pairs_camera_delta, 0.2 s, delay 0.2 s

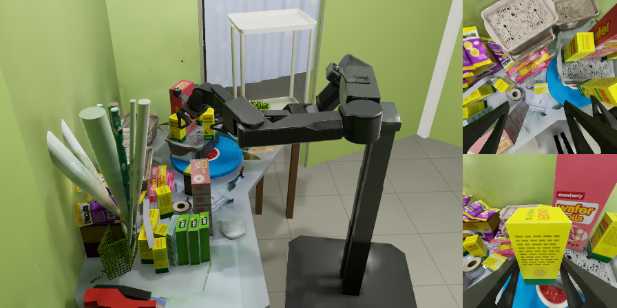R -81 -134 2035, -98 15 11, 1 -56 83, 56. L -176 -129 1829, -41 60 68, 48 -50 72, 83. Camera 1254, 0 -83 -56

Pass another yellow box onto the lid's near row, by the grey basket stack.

R: position x=+24 y=-30 z=+29 rotation rx=-0.1 ry=+7.6 rz=+6.2 grip=-7 | L: position x=+9 y=+48 z=+40 rotation rx=-0.7 ry=-0.3 rz=-2.2 grip=+1
